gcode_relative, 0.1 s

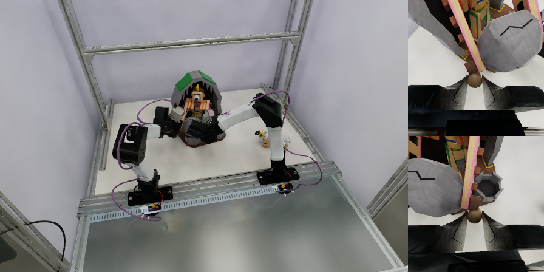R 260 -12 91, 86 -15 -49, -14 -99 6, 33. L 317 153 98, 67 -50 -54, -67 -72 -17, 32. Camera -687 178 999, 72 -13 -69, -18 -98 0

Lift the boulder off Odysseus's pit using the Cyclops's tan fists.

T1 G91 G1 X-0.8 Y0.2 Z2.5 A0.2 B0.8 C0.1 S0.0
T2 G91 G1 X-0.6 Y0.3 Z2.3 A0.3 B0.7 C0.0 S0.0
